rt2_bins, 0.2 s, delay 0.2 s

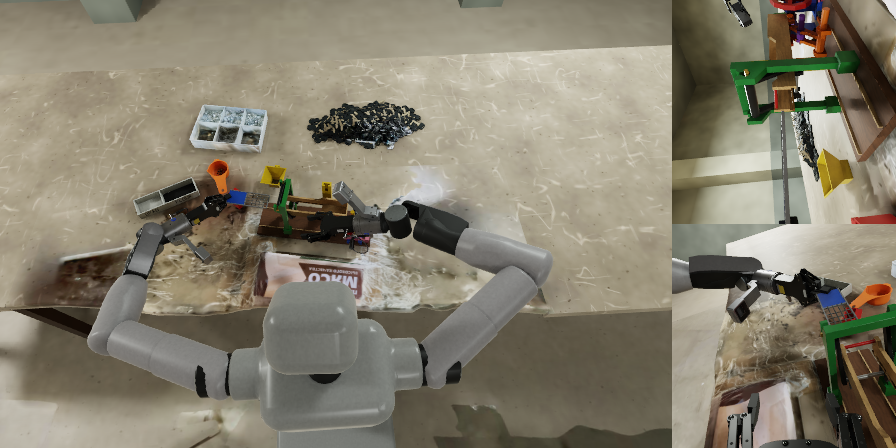R 404 38 171, 16 93 -34, 94 -25 -25, 63. L 546 290 126, 57 -82 -3, 2 6 -100, 2. Camera -122 -22 1145, 48 -1 -88, -5 -100 -1

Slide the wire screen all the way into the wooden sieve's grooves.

0 128 128 128 129 128 128 25 128 127 128 128 128 127 255
